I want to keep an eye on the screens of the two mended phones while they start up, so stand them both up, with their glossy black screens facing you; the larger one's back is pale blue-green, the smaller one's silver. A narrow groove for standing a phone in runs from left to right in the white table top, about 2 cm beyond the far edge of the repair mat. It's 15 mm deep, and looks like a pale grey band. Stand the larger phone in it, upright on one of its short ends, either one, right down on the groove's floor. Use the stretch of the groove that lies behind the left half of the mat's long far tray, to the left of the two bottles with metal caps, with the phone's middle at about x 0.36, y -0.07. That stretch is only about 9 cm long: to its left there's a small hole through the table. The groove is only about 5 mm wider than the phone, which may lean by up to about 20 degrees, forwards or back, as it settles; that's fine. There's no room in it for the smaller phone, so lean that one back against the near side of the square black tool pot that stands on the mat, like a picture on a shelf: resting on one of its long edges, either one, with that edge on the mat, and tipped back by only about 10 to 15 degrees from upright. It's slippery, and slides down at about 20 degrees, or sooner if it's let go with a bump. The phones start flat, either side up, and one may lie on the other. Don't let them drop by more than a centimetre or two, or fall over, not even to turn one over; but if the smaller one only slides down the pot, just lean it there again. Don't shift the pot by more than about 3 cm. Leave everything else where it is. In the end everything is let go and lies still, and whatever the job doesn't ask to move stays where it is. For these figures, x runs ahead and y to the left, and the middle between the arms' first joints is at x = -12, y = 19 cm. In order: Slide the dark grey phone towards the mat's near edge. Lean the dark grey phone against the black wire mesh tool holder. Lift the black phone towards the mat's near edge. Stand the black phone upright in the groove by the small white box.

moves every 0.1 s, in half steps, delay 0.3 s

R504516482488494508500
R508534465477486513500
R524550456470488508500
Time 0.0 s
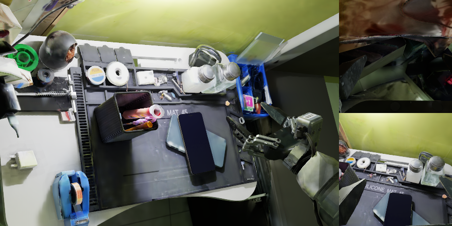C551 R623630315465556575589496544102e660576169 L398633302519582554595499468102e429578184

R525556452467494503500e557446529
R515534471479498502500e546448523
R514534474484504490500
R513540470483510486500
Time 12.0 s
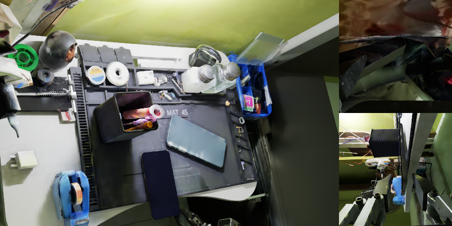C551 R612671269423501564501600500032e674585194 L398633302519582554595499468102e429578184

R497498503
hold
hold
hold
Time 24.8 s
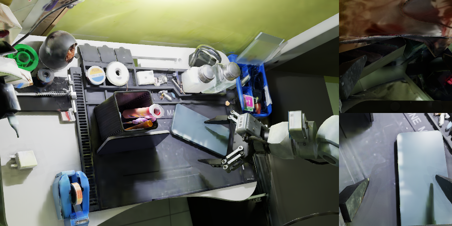C551 R627671307451587512524500597095e694538246 L398633302519582554595499468102e429578184

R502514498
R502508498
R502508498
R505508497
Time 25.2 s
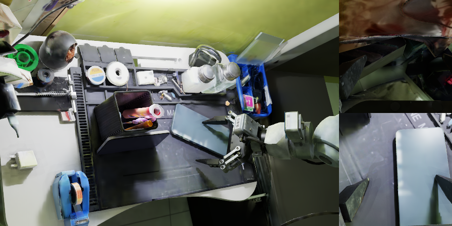C551 R627673307451586512524500597095e694540246 L398633302519582554595499468102e429578184

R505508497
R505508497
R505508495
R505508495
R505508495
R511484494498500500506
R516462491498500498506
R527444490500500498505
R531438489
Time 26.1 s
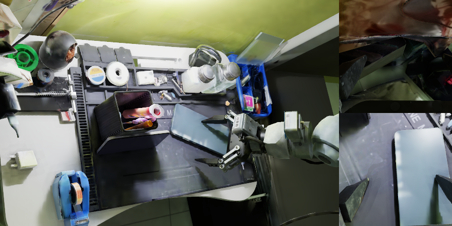C551 R627673307451586512524500597095e694539246 L398633302519582554595499468102e429578184

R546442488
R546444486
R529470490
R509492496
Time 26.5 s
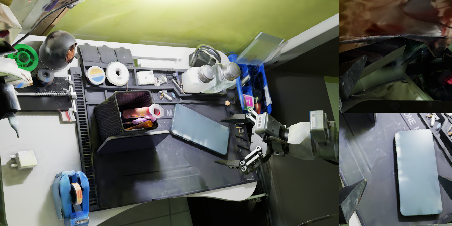C551 R633661306452587512524500597100e692526245 L398633302519582554595499468102e429578184

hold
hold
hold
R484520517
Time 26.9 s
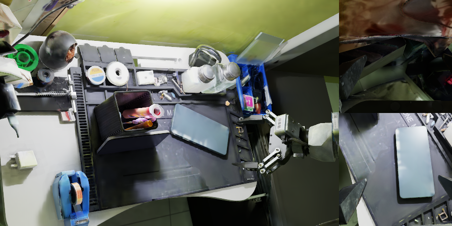C551 R638656304452587512524500597100e691520244 L398633302519582554595499468102e429578184

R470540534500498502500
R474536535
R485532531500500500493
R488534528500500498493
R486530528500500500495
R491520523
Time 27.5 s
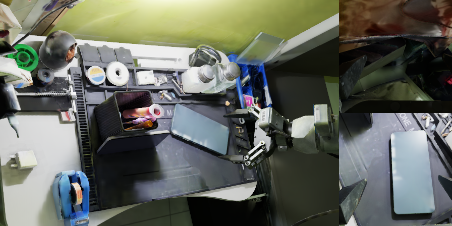C551 R633663310451587511522501597099e693531245 L398633302519582554595499468102e429578184

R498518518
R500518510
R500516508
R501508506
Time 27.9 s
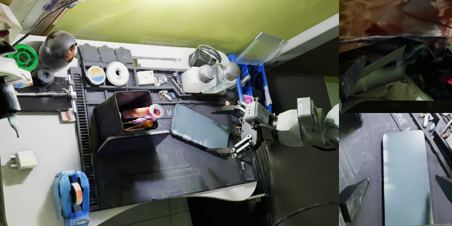C551 R630669313451586510522501598094e694540246 L398633302519582554595499468102e429578184

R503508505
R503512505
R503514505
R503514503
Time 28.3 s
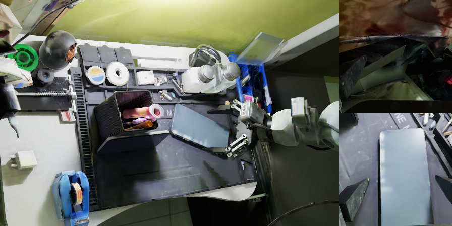C551 R630671314451586510522501598094e694543246 L398633302519582554595499468102e429578184

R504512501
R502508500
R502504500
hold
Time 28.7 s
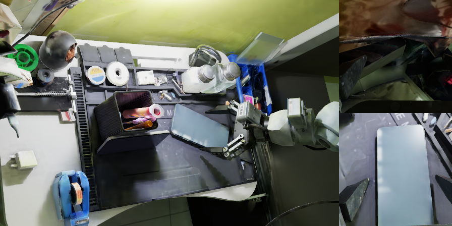C551 R630673314451586510522501598094e694545247 L398633302519582554595499468102e429578184

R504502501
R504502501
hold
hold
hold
